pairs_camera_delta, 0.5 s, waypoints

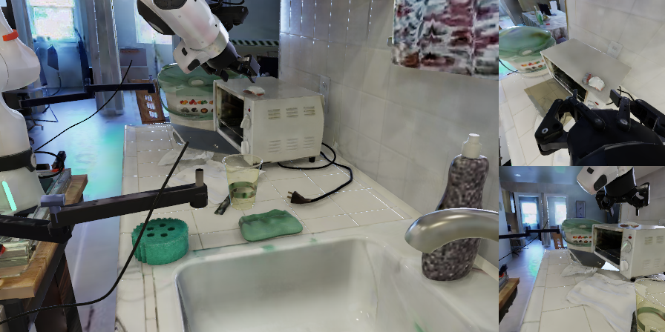R -24 -230 1076, 37 28 89, 90 13 -42, 78. Camera 429, 0 -93 -36

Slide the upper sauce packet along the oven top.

position x=+16 y=-8 z=+15 rotation rx=+5.9 ry=+6.0 rz=+0.2 grip=-1
